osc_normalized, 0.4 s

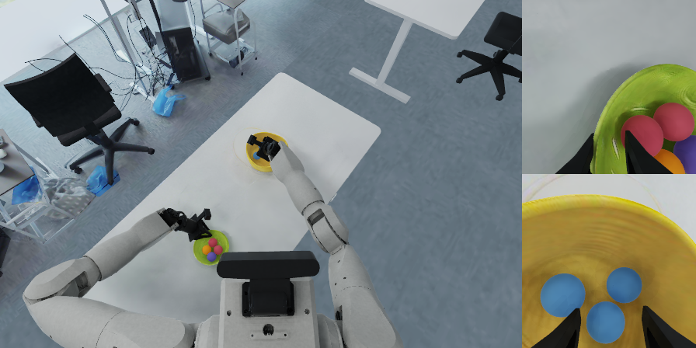R 847 -5 76, 57 27 -78, 78 -47 41, 48. L 429 239 47, -5 -63 -78, -89 -32 32, 23. Camera 37 13 1322, 47 0 -88, -1 -100 0

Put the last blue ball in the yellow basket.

[-0.106, -0.007, 0.388, 0.000, -0.003, 0.002, -0.06, 0.030, 0.081, 0.136, 0.001, -0.003, 0.002, 0.47]
